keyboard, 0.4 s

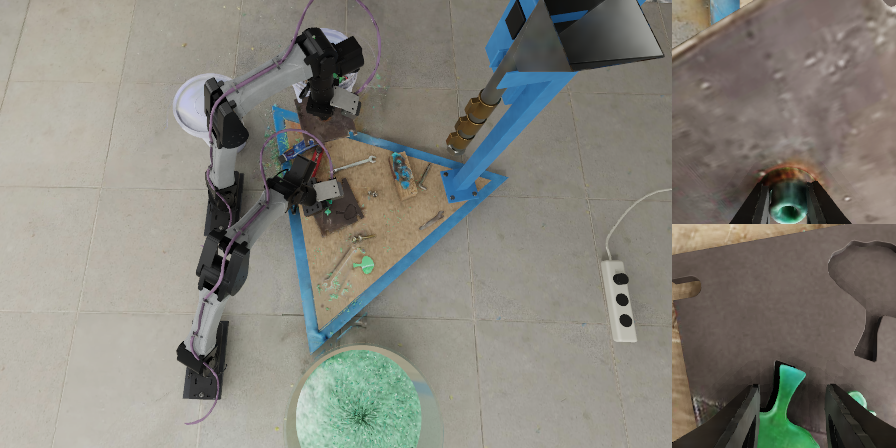R -31 1086 375, 52 84 12, 24 0 -97, 31. L -31 888 558, 2 100 2, -21 2 -98, 16. Camera 1111, 0 96 27, 100 0 0

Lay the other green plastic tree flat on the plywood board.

L> x16
